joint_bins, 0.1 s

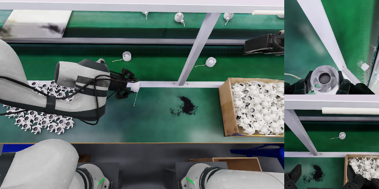R joints -3 -65 -9 -162 -5 128 -6, 353 -305 415, 52 -1 -86, -2 -100 -1, 89. L joints -109 -51 98 -155 -65 189 9, 416 50 93, 25 -66 -71, 78 -30 55, 52. Camera 76 27 720, 43 -2 -90, -1 -100 2

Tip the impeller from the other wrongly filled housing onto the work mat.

128 128 128 128 128 128 128 255 127 130 128 131 114 125 104 35
